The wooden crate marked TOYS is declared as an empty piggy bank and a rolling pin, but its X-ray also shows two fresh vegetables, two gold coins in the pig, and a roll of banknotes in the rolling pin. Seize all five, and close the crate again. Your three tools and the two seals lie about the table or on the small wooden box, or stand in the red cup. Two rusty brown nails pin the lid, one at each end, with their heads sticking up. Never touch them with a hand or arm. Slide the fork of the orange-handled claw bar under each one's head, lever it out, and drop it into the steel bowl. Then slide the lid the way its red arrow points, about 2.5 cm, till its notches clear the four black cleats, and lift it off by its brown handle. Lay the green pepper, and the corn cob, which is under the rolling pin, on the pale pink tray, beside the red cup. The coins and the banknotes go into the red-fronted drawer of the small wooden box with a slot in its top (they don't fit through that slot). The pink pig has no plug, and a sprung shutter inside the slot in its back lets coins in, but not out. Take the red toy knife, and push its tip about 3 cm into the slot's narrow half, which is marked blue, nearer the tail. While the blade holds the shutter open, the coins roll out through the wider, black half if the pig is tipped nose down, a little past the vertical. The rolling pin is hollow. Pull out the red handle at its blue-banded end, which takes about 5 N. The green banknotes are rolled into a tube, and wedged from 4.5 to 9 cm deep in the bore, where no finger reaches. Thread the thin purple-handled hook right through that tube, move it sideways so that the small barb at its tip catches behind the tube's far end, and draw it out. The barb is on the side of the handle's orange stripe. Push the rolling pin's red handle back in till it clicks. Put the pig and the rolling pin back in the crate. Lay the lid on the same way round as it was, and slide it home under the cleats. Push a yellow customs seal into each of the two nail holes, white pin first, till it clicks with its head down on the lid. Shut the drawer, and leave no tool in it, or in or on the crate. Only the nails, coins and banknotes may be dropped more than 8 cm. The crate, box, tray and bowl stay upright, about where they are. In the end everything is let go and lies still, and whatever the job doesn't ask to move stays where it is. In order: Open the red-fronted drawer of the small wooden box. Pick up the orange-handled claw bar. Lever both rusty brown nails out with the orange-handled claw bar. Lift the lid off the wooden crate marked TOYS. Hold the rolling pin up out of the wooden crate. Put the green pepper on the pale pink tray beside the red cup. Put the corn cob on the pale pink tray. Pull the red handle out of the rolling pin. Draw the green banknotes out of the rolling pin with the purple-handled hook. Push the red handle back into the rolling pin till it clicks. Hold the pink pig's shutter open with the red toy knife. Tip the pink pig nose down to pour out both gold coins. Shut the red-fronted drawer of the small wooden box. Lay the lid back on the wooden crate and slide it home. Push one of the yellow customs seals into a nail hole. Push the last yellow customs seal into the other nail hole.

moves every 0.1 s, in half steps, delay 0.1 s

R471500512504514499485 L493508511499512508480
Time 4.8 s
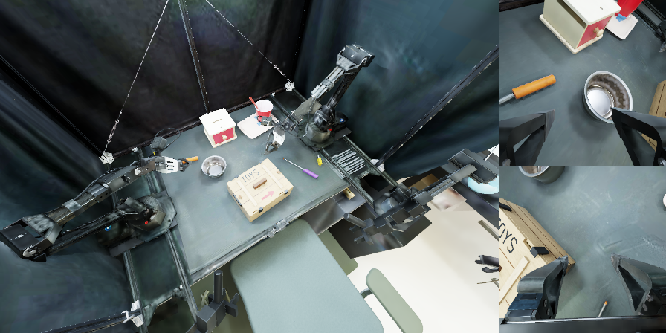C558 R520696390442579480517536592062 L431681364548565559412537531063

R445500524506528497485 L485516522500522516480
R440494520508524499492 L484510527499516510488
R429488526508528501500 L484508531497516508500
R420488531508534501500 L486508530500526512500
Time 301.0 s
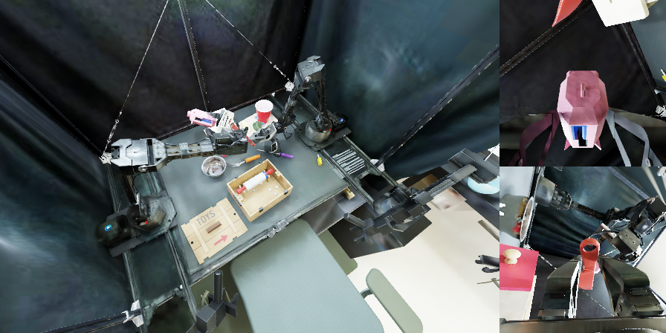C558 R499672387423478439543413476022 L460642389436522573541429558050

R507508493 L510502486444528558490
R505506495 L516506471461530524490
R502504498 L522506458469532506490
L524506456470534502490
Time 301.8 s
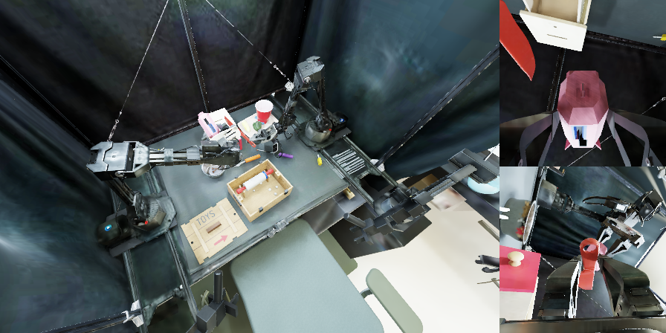C558 R500673386424480439543413476022 L465646378455539580582483554050

L509502489492510501490
L507500489492512501490
L508500487492512499490
L508500487492512501490
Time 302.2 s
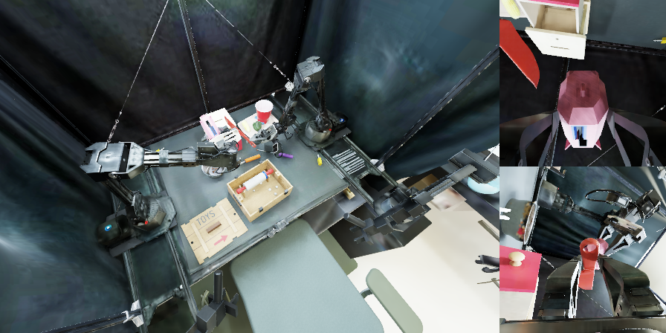C558 R500673386424480439542413476022 L466646376460544581586487549050

L510502486492512501490
L508502487492512501490
L507500493496508501490
L504498497
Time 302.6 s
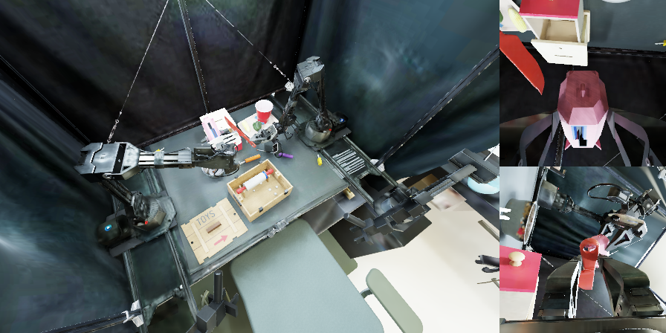C558 R500673386424480439542413476022 L467647373465548581589490544050

hold
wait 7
L516508484494514501490
L532520467488530504490
L542530454485538508490
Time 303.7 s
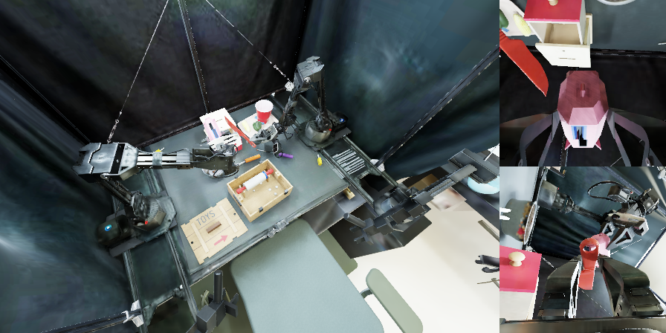C558 R500673386424480439542413476022 L469648372470549582592492538050

L544532453485540508490
R497488510496508486490 L542534454485540508490
R497474521492516473490 L542534454485540508490
R499466524491520465490 L542536452483540508490
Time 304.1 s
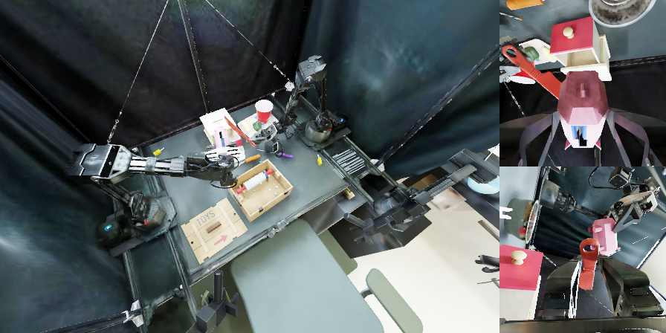C558 R499672387421483441537410476022 L477652364489555583599499514050

R499470524490522461490 L542534452483540506490
R498474527489524461490 L542536454483540508490
R497476525487522461490 L542536452483540508490
R494474527483522462490 L542536452483540508490
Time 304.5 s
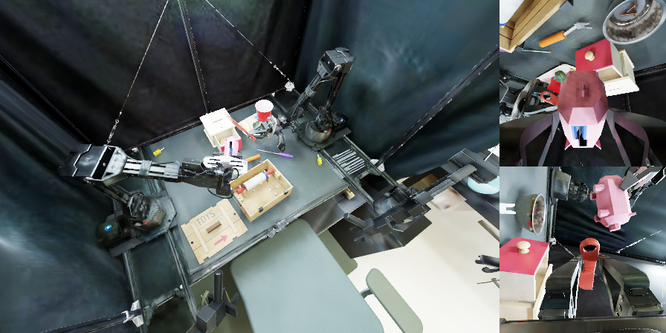C558 R499667392412499452512403479022 L484657355507563578599504488050

R491472525481524464490 L542536452483538508490
R491474523477524467490 L541536450483538508490
R491472519473522467490 L541538450483540506490
R491472519472522470490 L541538450483540506490
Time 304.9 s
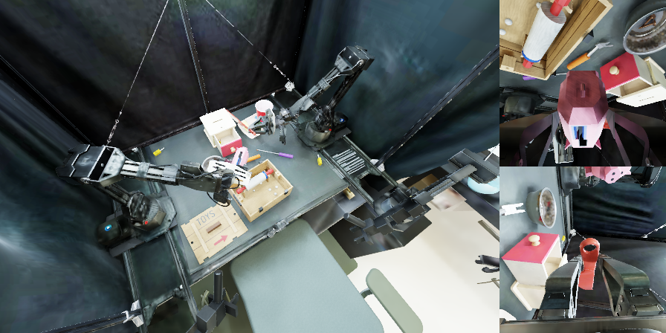C558 R499665396408515464487401491022 L492663347521570568593507464050

R491472519472522470490 L543538449483540508490
R490472518470520470490 L544538451483538508490
R488470518468522472490 L546540451481538509490
R489470520470522472490 L546542453481536509490
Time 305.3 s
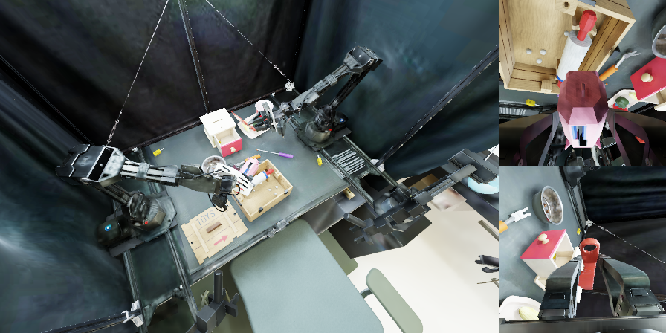C558 R499663400408529472467406510022 L499667339534577554580507440050

R489470520468522472490 L548538453481536507490
R489470520468524472490 L546534457481536507490
R489470522470524474490 L545534459483534506490
R488474516479518483490 L533526473486520504490
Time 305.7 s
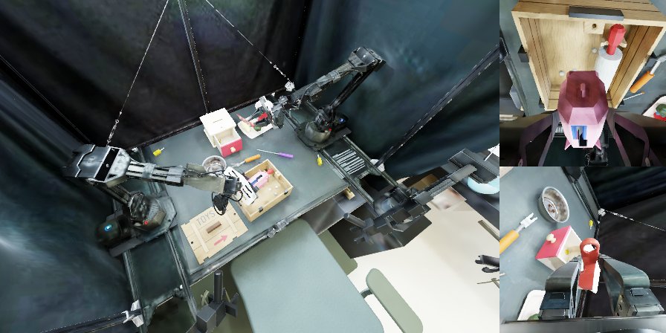C558 R499661403412542476453417531022 L506673330541583537561505421050

R490474516479518483490 L518518487490508501490
R488474516477522479490 L510510499494500501490
R489476520474524473490 L508506503
R487478522476524473490 L506508503
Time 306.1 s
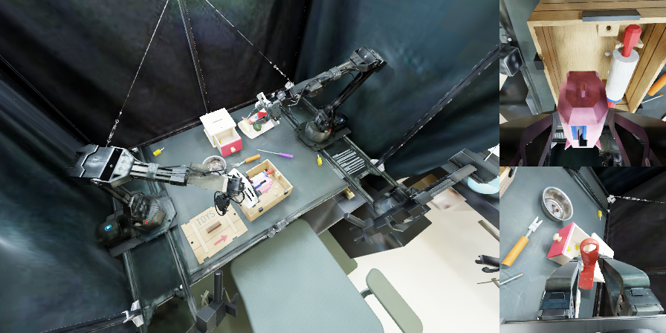C558 R500659405417551479445431547022 L508674327543585531555502417049

R489480520474526471490 L505508503
R489482520472528470490 L505506503
R491482519472526472490 L505510503
R491480519472526472490 L505510503
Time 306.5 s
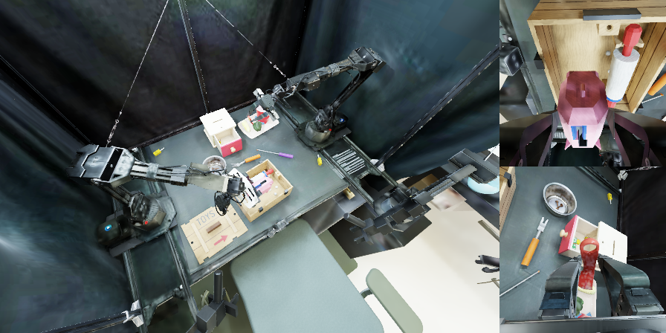C558 R500659407425564482442450564022 L509675327543585531555502417049

R491482519472526472490 L505504503
R490482518472526472490 L505502503
R490484518472526472490 L505502503
R490484518472526472490 L505502503
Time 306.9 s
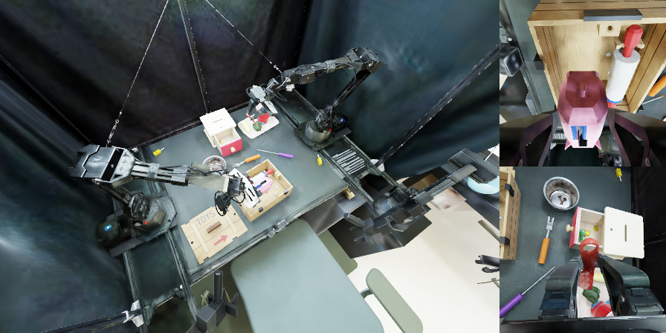C558 R500659410436575481445474579022 L509675327542585530556502417049

R490482518472526474490 L505504503
R490482518472526474490 L503504504
R490482512482516484490 L503504504
R489482508491508495490 L503504504
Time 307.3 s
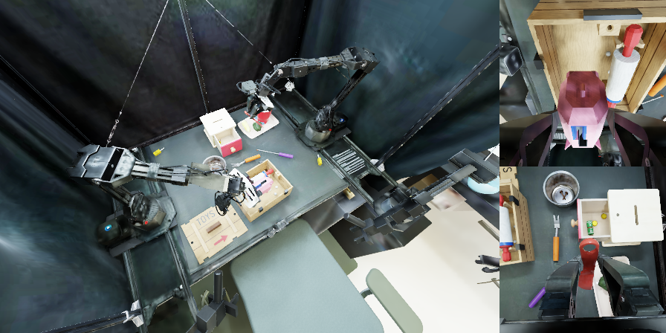C558 R500660412448582477454496589022 L509675327542585530556502417049

R490482503 L504506501
R491482505 L503504504
R489482506 L504502501
R490480503
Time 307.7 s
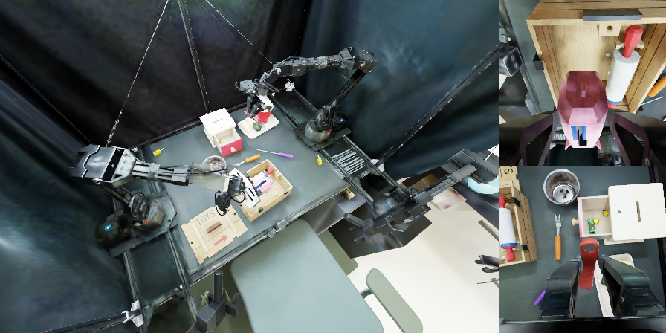C558 R500660412450583476455499590022 L509675327542585530556502417049

R489482506 L504500501
R489480506
R488480504
R489482506
R489482506
R489482506
R488482504
R489482506
R489482506
R489482506
R489482506
R490482503
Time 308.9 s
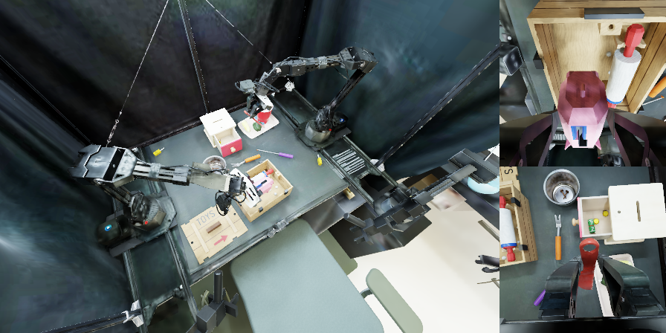C558 R500659412449583476456499590022 L509675328542586530556501417049

R493486505
R493488505
R493488505
R495488505
R494488503
R495488505
R495488505
R511514505507498489490 L496520499496500501490
R529538504515494478490 L492540501494498503490
R527536504515494480490 L490542501495498505490
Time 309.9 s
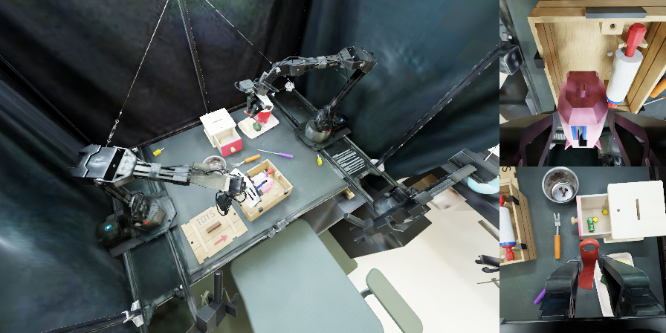C558 R501661414453585478456499590022 L510676328543586529556500417049

R531544502517490477490 L490550501497500506490
R541556504520488471490 L492558497
R535548505517492475490 L494548497
R537550505518492473490 L494552499
